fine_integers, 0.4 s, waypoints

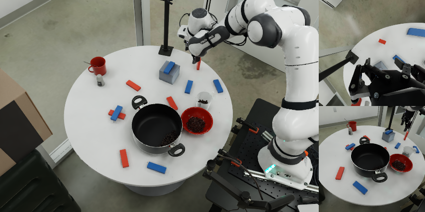R 604 -355 130, 11 -15 -98, -81 56 -18, 88. Camera 170 679 1243, 30 -48 -82, -85 -53 1
60362,-35535,13013,-14312,27493,-2954,8812

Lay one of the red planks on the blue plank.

56544,-40212,13128,-9313,25678,867,8817
